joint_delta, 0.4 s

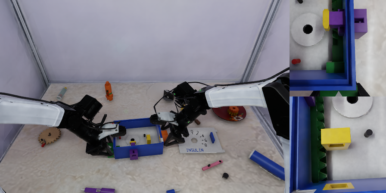R joints 35 116 80 -34 -29 -54, 308 -71 62, -6 57 -82, 100 8 -1, 77. L joints -35 97 53 -24 22 44, 257 144 53, 6 -51 -86, -99 -12 1, 40. Camera -169 10 665, 77 0 -64, 0 -100 0

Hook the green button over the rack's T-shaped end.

R501499499494501482501 L499501502498500500516
